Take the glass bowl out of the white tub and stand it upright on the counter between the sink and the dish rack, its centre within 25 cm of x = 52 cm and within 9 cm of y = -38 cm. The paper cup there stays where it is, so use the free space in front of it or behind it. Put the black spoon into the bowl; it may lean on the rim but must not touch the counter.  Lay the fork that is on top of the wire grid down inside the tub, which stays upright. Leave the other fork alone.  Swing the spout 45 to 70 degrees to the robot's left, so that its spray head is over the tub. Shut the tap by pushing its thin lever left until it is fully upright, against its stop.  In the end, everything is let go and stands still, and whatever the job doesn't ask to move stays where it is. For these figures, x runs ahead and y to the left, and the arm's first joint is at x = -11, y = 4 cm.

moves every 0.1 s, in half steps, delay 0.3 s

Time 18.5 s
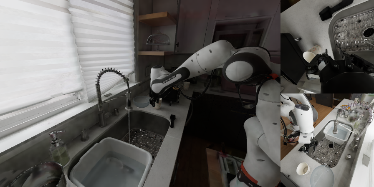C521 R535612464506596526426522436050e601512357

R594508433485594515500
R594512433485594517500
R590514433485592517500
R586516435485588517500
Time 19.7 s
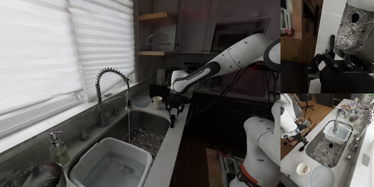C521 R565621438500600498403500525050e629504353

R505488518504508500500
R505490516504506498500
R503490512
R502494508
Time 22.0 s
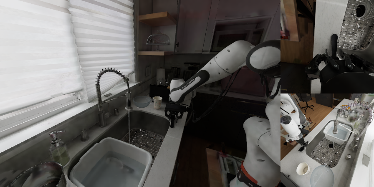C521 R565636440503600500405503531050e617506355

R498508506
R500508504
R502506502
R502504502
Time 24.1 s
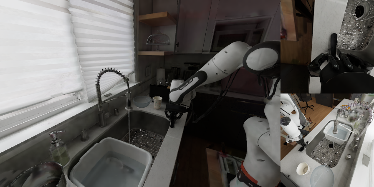C521 R564637441500600500405500530021e616506356

R502500496500500500479
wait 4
R502478498
R502458498
R502420498
R502388498
R500364500
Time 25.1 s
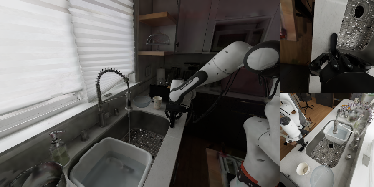C521 R564636441500600501404500529021e618506355

R502352500
R504372500
R504398500
R504438500
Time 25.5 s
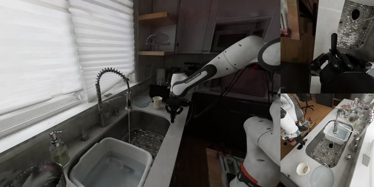C521 R564620440499600500404499528021e628504353

R504470502500504494490
R504488502500504492490
R504496504500504492490
R504496504500504492490
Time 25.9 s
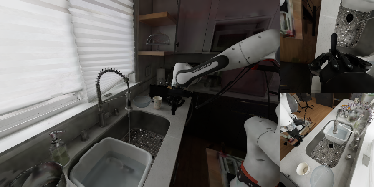C521 R564608440497600500404497529021e636504351

R504496506500502492490
R502496506500502494490
R500498508
R500502508
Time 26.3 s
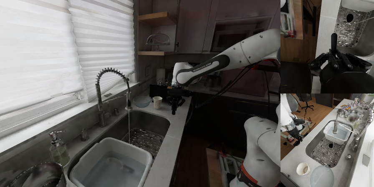C521 R564608440498600500404498529021e637504350

R500504506
R500504504
hold
hold
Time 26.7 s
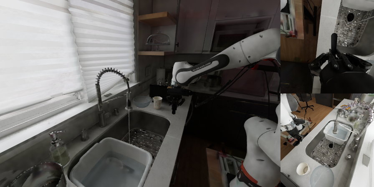C521 R565607440500600500405500530021e636504350

hold
hold
hold
R487496509500486496490
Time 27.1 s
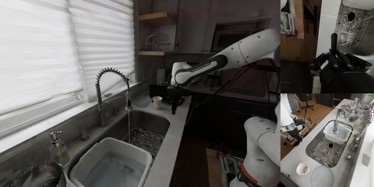C521 R565608441501600501405500530021e634504351

R477494523500472492490
R453488546501448484490
R434488564503428478490
R417488580504416472490
R409490589502408470490
R407490593502406468490
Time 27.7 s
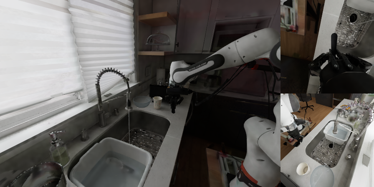C521 R561605445506600503401505512021e627505352

R407490597502404468490
R409492597502404468490
R411494597502404468490
R416498602500404468490
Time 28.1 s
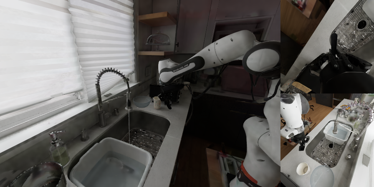C521 R549602457518598511408521467021e609509356

R420498604502404468490
R424500608502404468490
R424502610504404468490
R422504614506402468490
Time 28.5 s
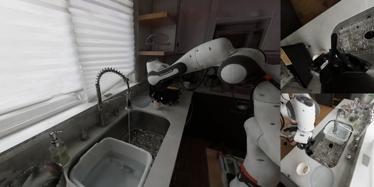C521 R538601467524595522432532434021e595515359

R421508616508402468490
R421512618508402470490
R421514618508402470490
R421516618508400470490
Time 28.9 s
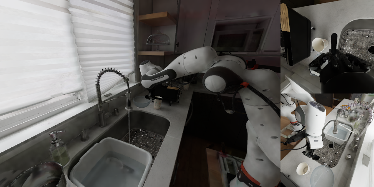C521 R528602480526591534475540412021e585524365

R421516618508400470490
R424522614508404470490
R426526612508408472490
R434546601507422478490
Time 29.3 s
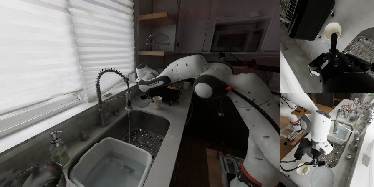C521 R518605495519586547524542412021e580532372

R443564589507436482490
R458576568507456490490
R467578550506472494490
R474568535506484498490
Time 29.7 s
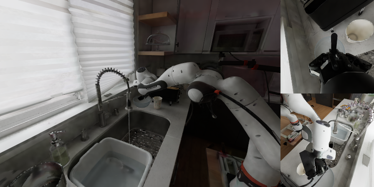C521 R509610508510584553562537431021e579541381

R477554525504488500490
R479528517504490502490
R481510515504490502490
R483500511504492502490
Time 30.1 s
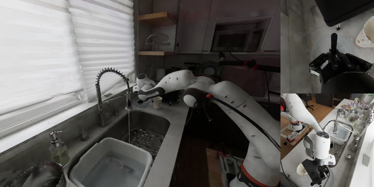C521 R507623514507583555571534438021e577550386

R485500509504492502490
R485500509504492502490
R485500509504492502490
R488500507502494502490
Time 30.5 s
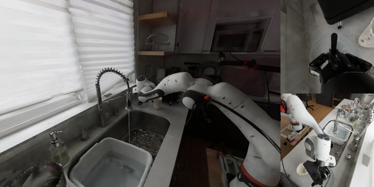C521 R507626515507583555571535439021e576553387

R492498506
R496498504
R498498502
hold
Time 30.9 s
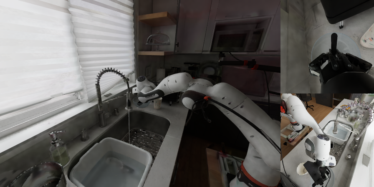C521 R505626516505582556573536441021e576553388

hold
hold
R500498498500500500519
R500496496500500500519
R500496496500500500519
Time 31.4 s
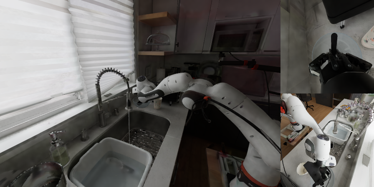C521 R505626516504582557573536442021e576553388

R500496496500500500512
R500494494
R502494494
R501470484
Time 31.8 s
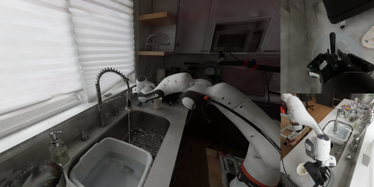C521 R505626516504582557573536442040e576553388

R501448476
R495410448496498504500
R492384419492498506500
R481386375477492515500
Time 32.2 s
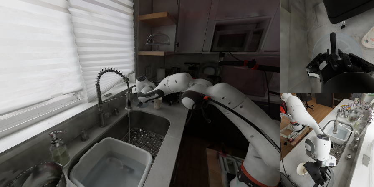C521 R504624516503582557573537443040e577552387

R473402336465488524500
R465426306454484534500
R461444292448480539500
R462456286446478543500
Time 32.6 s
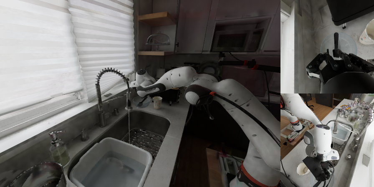C521 R497607507494583555572542445040e580542382

R464458288448478543500
R464458290449478545500
R461458294451478545500
R463458300454478544500
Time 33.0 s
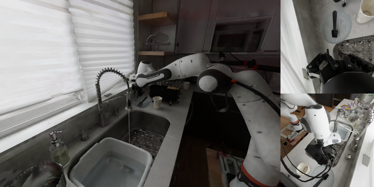C521 R486597481470590531569543442040e588528375

R465460308456480544500
R477468340462484534500
R489478369470488526500
R507492416481492515500
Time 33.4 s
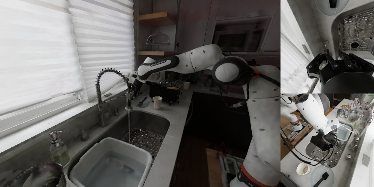C521 R475589453446584505565546439040e596519370

R517500447488496507500
R522504469492498502500
R523506477494500500500
R521506477
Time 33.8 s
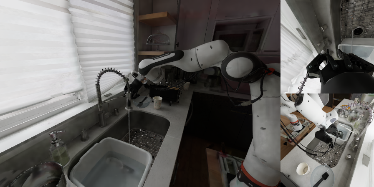C521 R471586440436577493563547438040e599516366

R519504477
R517502479
R515500485
R511500491
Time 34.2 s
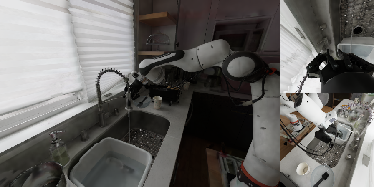C521 R472586439436577492563546437040e600515365

R506500496
hold
R498502504
R496502504
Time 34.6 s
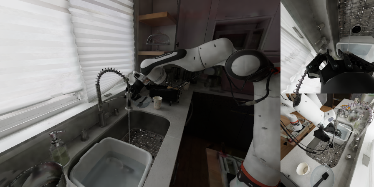C521 R474586436437577492563545437040e602514364

R496502504
R496500504
R496500504
R496500504
R496500504
R496500504
R497500488500500500460
R500500470500500500460
R501500450500500500463
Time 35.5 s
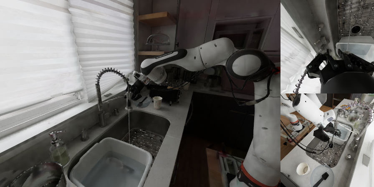C521 R474586436437577491563545437040e602513364

R504500432500502500472
R503498416500508500481
R503496408502516502490
R496496400502528500500
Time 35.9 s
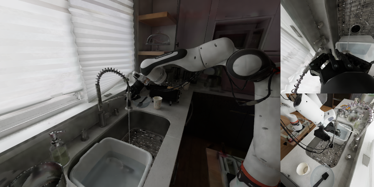C521 R473587432437577490564544437010e602513362

R490498393502536500500
R478498387502540500500
R470496386502542498500
R460496392502542498500
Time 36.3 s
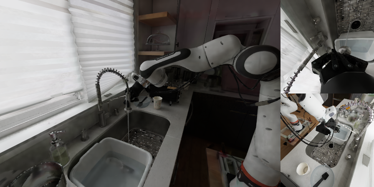C521 R471587423436576494560545434000e604510357

R453496399502542500500
R443494407502540502500
R435494412500540502500
R422494422500540504500
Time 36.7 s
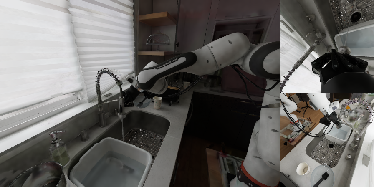C521 R465587406437577508545544423000e605508350

R410496431500542506500
R405496443500536508500
R405496449500532508500
R426496466500522506500
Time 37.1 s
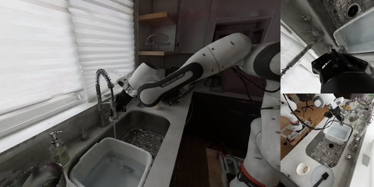C521 R457587395442579521530545416000e602509348

R447496481500514504500
R464496490500506504500
R474496495
R478496493
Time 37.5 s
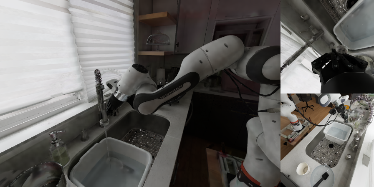C521 R449587390443578527520545413000e597511348

R480494491
R482496491
R486496493
R492496496
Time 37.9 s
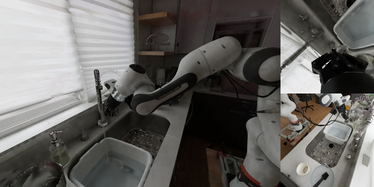C521 R447587390443578528518544412000e594513348

R496496498
hold
hold
hold
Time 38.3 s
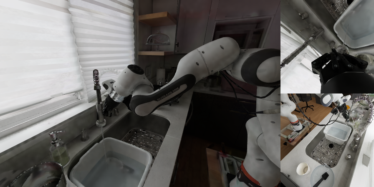C521 R445587389443577528517545412000e593513348

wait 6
R517506523502498502500
R531510548
R553520591504494506500
R571530624504488508500
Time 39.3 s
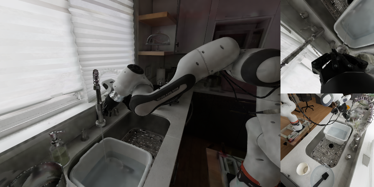C521 R445586389442577528517545412000e593513348

R572536650503486510500
R565538660505484510500
R541540661505484510500
R517546659505484512500
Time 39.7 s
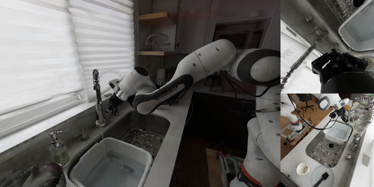C521 R450589403439574528517547413000e594513352

R497548662505484514500
R481548667505484514500
R455544662503486514500
R433542653501488516500
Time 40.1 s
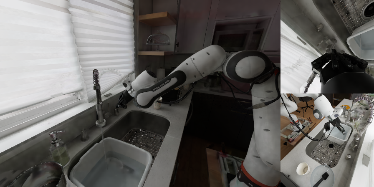C521 R458595431434570527520551416000e595518365

R399536617499490514500
R377534585497490510500
R375526543500492508500
R385518516502494504500
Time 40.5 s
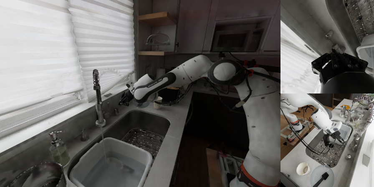C521 R454602454430567526521554418000e591529379

R414510495
R441504487
R463498484
R479496485
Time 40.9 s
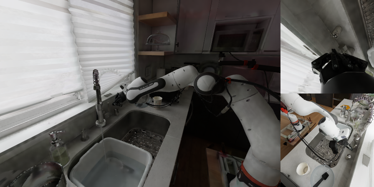C521 R439607457427565523522554419000e582542385

R485498485
R485500479
R487500481
R491502483
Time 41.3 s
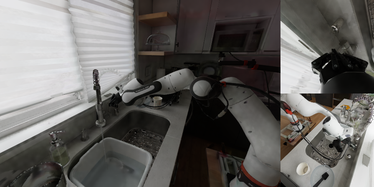C521 R434606455427564524522555420000e578545383

R493502488
R495502488
R495502488
R495502488
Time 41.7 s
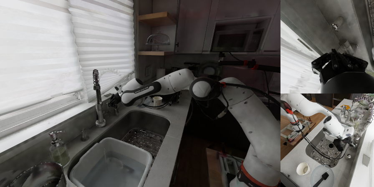C521 R433606454427564524522555420000e577545382

R495502488
R495502488
R495502488
R495502488
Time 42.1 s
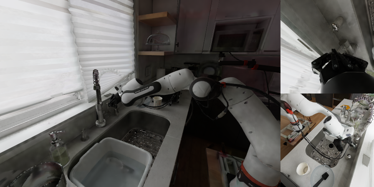C521 R433606454427564524522555419000e577545382

R495502488
R495500488
R495500488
R522496493
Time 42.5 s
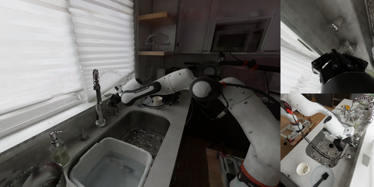C521 R433606454427564524522555419000e577544382

R550492499
R595498489488516495500
R637504480478532491500
R666514461469554484500
R685522448461572478500
R692528436457582476500
R692530426453586475500
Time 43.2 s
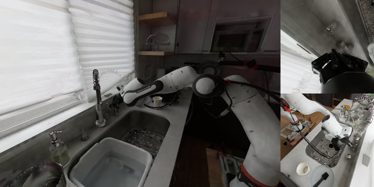C521 R442609451432569525515546412000e580537377

R688540428451588475500
R686550434451588475500
R674566439451588475500
R660576441453586477500
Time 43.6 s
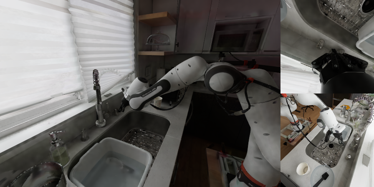C521 R463614441454583531482525405000e584524363

R639594446453584477500
R625606449453584477500
R607630454455580477500
R590650459455578479500
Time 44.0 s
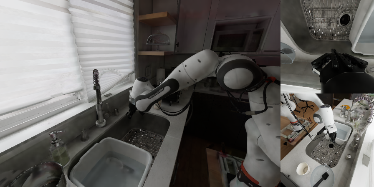C521 R484625431479595524444508418000e587519355

R564670473465562484500
R545682484473548488500
R526660499482530495500
R510632509490518499500
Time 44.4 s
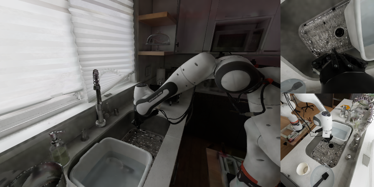C521 R497642423496599509419502441000e584521355

R497580516496510506500
R491540516496506508500
R491514514496504508500
R493502514496504508500
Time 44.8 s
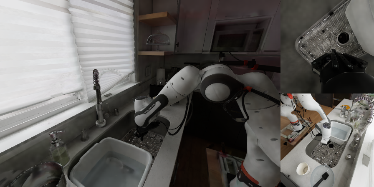C521 R503664420503600502412504454000e576529358

R497502512496504508500
R501504510496504506500
R503506510496502506500
R502504508
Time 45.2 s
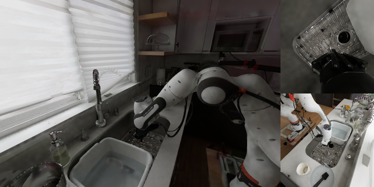C521 R501667421503600502411503455000e574532359

R500502504
hold
hold
R500502496
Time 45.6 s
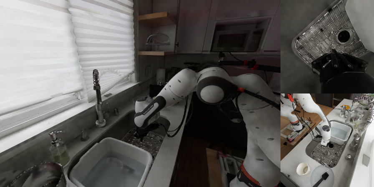C521 R502668423500600499410500457000e574532361

hold
hold
hold
hold
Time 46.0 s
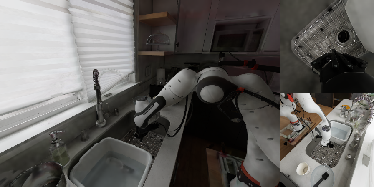C521 R501668422500600499410499456000e574532361

R504526500502502498540
R504552498502502498540
R502580498502504500538
R502600498500504500529
R500596500500502500520
